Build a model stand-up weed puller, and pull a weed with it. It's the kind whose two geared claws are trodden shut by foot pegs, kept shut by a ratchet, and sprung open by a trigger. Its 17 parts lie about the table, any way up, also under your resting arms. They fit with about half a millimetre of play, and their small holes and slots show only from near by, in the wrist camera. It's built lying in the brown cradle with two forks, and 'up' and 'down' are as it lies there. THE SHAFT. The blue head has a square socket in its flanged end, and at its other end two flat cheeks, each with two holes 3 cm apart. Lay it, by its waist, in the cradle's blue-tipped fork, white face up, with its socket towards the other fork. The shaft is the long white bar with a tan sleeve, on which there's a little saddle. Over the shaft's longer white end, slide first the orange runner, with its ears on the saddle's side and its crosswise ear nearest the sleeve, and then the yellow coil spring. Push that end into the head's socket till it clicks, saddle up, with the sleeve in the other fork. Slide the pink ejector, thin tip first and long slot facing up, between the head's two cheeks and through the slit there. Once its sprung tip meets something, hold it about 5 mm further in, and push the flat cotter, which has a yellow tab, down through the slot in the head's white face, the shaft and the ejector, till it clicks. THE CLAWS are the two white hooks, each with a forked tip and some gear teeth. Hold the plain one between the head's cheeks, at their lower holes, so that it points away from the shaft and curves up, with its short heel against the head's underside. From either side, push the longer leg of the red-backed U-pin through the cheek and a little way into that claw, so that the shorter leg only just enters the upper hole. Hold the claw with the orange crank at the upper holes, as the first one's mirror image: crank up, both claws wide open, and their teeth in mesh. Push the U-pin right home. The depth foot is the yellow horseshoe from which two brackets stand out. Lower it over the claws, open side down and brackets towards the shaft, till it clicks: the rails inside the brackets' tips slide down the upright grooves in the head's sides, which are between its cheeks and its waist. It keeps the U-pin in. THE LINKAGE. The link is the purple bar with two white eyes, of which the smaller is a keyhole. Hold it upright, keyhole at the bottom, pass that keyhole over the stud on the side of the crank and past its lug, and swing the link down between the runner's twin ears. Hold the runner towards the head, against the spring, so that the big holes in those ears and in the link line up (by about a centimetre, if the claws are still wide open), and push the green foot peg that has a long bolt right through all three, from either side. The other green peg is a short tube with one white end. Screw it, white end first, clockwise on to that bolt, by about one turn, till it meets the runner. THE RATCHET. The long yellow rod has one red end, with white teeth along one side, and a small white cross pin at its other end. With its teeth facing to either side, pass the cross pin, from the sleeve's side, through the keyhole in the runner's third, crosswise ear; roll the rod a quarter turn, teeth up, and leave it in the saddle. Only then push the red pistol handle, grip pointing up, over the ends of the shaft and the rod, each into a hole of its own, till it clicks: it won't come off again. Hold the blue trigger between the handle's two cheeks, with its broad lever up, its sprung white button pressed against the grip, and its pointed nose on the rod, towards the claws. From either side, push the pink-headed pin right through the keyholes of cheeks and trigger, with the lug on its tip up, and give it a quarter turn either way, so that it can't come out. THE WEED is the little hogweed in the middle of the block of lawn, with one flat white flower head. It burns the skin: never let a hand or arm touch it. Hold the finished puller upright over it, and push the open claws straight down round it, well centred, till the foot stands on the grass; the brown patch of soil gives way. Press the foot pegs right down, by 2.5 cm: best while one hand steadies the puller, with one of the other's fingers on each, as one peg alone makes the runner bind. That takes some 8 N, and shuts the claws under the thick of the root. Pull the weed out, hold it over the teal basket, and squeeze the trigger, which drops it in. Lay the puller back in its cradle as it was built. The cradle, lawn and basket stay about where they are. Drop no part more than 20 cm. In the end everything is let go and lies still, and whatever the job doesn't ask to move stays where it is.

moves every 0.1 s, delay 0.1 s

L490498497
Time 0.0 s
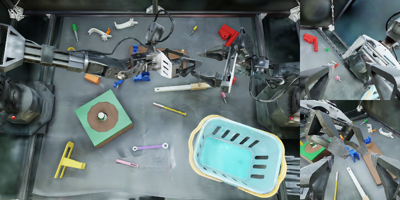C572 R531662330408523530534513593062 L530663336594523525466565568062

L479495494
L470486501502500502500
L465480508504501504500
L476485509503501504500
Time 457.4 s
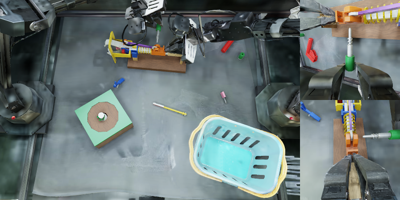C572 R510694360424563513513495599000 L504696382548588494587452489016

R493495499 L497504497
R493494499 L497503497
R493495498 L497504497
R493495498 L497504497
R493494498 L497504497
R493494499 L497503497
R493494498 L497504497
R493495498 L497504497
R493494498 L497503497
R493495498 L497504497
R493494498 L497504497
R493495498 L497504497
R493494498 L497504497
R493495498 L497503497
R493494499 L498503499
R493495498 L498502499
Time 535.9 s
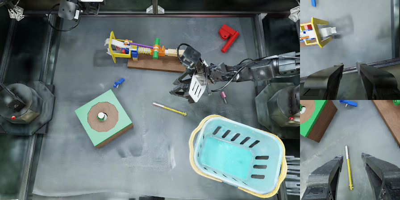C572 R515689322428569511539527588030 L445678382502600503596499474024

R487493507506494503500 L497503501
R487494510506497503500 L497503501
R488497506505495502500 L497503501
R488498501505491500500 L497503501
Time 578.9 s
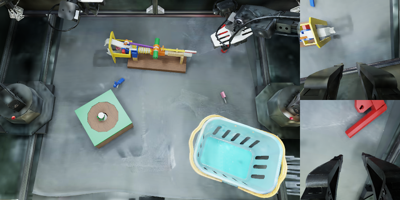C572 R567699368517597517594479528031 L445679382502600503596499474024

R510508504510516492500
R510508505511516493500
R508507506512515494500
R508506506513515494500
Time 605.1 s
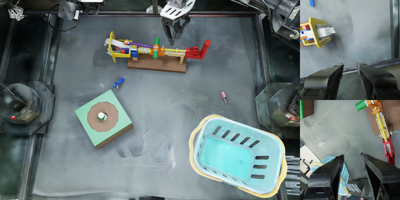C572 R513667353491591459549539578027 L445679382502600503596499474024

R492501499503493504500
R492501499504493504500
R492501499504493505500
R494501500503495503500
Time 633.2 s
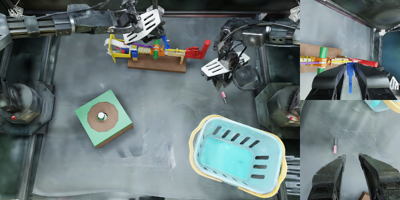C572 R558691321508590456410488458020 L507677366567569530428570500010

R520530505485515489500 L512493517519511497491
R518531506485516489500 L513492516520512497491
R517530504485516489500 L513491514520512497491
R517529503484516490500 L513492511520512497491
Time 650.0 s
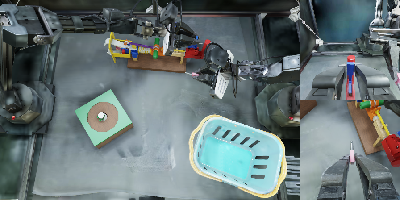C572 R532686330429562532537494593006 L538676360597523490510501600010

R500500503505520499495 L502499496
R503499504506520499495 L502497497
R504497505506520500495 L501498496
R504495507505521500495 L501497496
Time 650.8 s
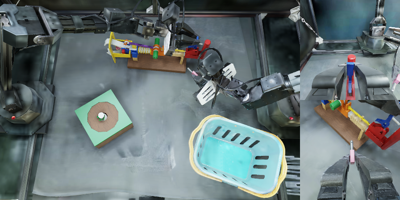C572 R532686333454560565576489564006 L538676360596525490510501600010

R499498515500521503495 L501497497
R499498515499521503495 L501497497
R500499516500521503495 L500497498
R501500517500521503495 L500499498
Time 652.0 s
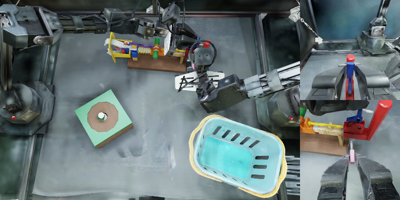C572 R532690341500562579600496504006 L538676359596525490510501599010

R504499509502513501495 L500498500
R503497508502507501495 L500498500
R502496507501503501495 L500498500
R502495506 L500498500
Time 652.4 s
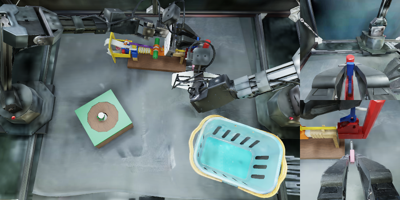C572 R532691342509562578600496491006 L539676359596525490510501599010

R502494506 L500498500
R502494506 L500498500
R501494506 L500498500
R501494506 L500498500
R501494506 L500498500
R501494507
R502494507
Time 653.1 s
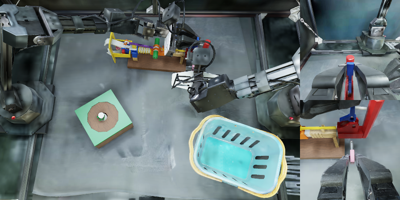C572 R532691342510562578599496491006 L539676359596525490510501599010

R502495506
R502494507
R502494507
R502495506
R502495506
R502494507
R502494507
R502494507
R502495506
R502494507
R501495505
R501495505
R501495505
R501495504
R501495504
R501495504
R501495504 L500501501
R501495504
R501496503
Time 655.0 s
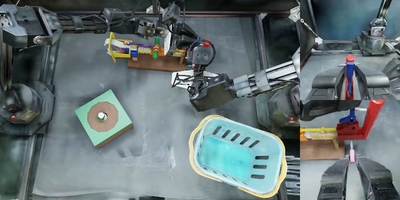C572 R533691343510561578599496490006 L539676359596525490510501599010

R501497502
R501497501
R501499501
L500502501
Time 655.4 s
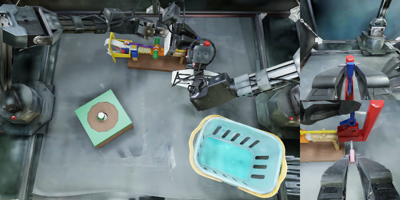C572 R533690343510561579599497490006 L539676359596525490510501599010

L500503501
L500503501
L500503501
L499504501
L499506501
L500507500
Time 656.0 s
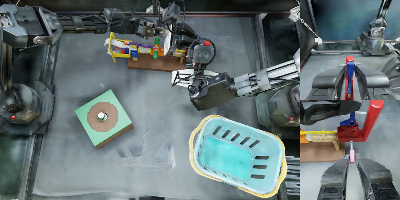C572 R533690344510561579599497490006 L539676359596524490510501599010

L500508500
L499511501
L499513501
L499515501
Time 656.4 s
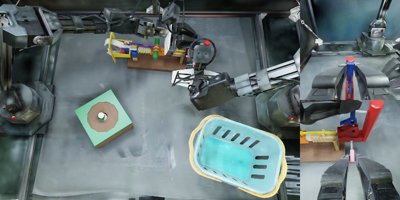C572 R533690344510561579599497490006 L539675359597523490510501599010

L499515500
L499515500
L499515500
L498514500
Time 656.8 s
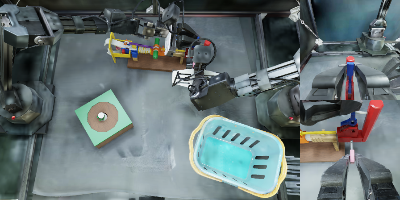C572 R533690344510561579599497490006 L539676359597523490510501599010

L498513499
L498513500
L498513500
L498513501
L498513500
L498513500
L498513500
L498513500
L498513500
L498511500
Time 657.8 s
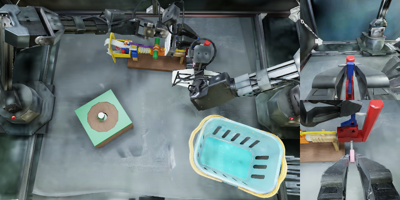C572 R533690344510561579599497490006 L539677359597523490510501599010

L499508499
L499504499
L499503500
L499503500
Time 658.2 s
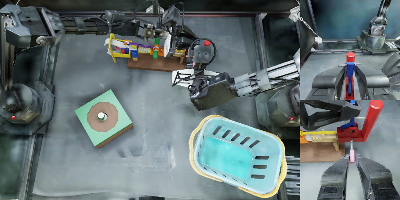C572 R533690344510561579599497490006 L539679359596524490510501599010

L499503500
L499503500
L499503500
L499502500
L499502500
L499502500
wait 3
L500502500
L501503500
L501504500
L501503500
L502502500
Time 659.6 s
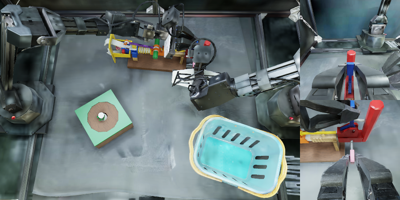C572 R533690344510561579599497490006 L539680359596525490510501599010

L502503500
L503502500
L503501500
L504500500
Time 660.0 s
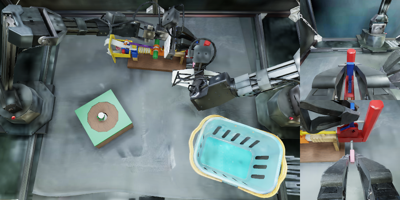C572 R533690344510561579599497490006 L539681359596525490510502599010

L504499501
L500500500
L500500500
hold
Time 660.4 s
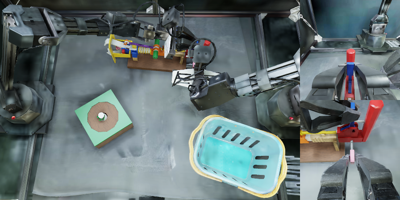C572 R533690344510561579599497490006 L539681359596525490510502599010

hold
L501501499
L502500499
L503499499
L503500500
L503500500
L504500500
L503500499
L503500499
L503499499
L503499499
L503499499
L503499499
L502500499
hold
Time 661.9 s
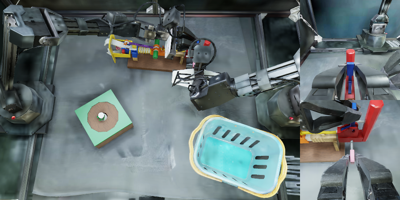C572 R533690344510561579599497490006 L539681359596525490510501600010

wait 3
R502501503501500501495
R503501506501500503495
R504502507501499503495
R505502509501500503495
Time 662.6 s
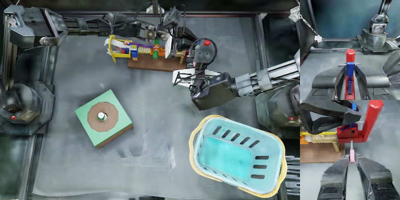C572 R533690344508560579600499490006 L540681359596525490510501600010

R503501507
R502501505
R501500505501500501495
R501500505
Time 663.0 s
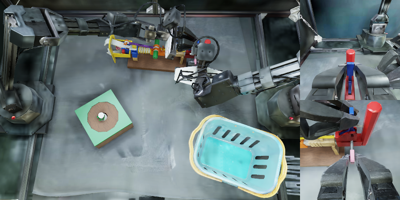C572 R534690347507560580600501491006 L540681359596525490510501600010

R501500506
R501500504
R501500502
hold
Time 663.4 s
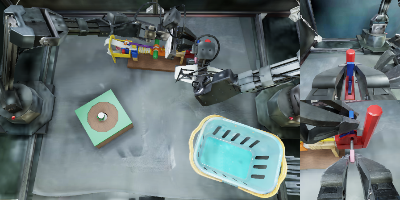C572 R534690348507559580600502490006 L540681359596525490510501600010

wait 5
R501499501 L500500501
R501498501 L500502500
hold
hold
hold
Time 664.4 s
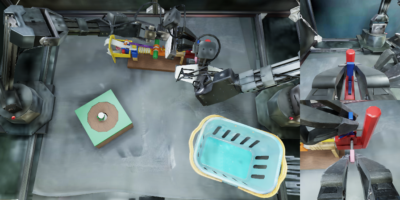C572 R535690348507559580600502490006 L540681359596525490510501600010

hold
R501500501
R501501502
R500500503
R500500503
R499500502
R499500503
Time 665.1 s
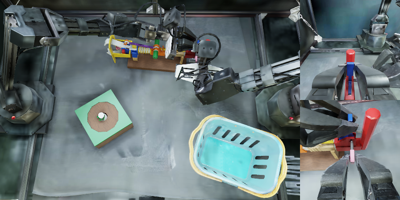C572 R535690349507559580599502490006 L540681359596525490510502600010

R500500503
R500500504
R500500504
R500499504
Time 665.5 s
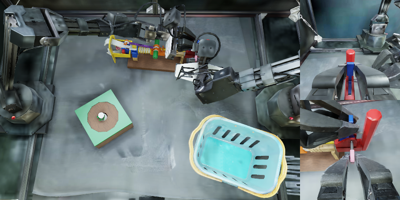C572 R535690350507559580600502490006 L540681359596525490510501600010

R500499504
R501500504
R501500504
R500500500 L500500500
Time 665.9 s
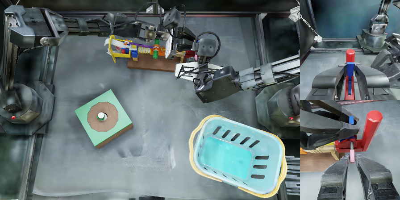C572 R535690350506560580600502491006 L540681359596525490510501600010

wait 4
L501499500
L502499500
L502499500
hold
hold
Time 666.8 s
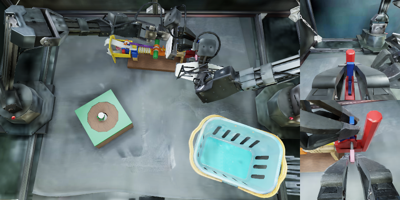C572 R535690350507559580600502490006 L540681359596525490510501599010

R499500501
hold
R499500502
R499500503
R499500503
R499500504
R499500505
R499500505
R499500505
R499500504
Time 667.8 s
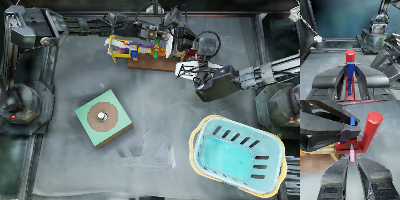C572 R535690351507559580600502490006 L540681359596525490510501600010

R499500503
hold
hold
hold
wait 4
